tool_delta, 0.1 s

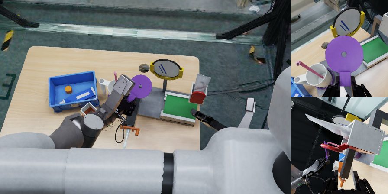R 173 945 469, -80 8 60, 26 94 22, 31. L -53 919 509, 43 58 69, 78 13 -61, 22. Camera 1115, 0 87 49, 100 0 0

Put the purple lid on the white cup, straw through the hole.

R500500500500500500501 L504474481511501502478
